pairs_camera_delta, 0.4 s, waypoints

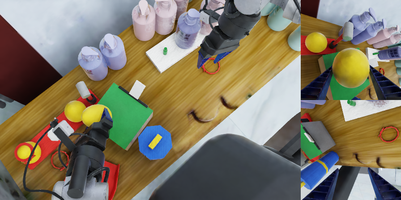R 177 -116 968, -32 45 83, 84 -28 47, 67. L -160 53 936, -3 -63 78, 67 -59 -45, 76. Camera 1135, 0 -20 -98

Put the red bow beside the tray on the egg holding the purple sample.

R: position x=+19 y=-5 z=+39 rotation rx=+9.4 ry=-2.7 rz=-10.1 grip=+7 | L: position x=-57 y=+20 z=+13 rotation rx=-2.7 ry=-12.8 rz=-0.6 grip=-15
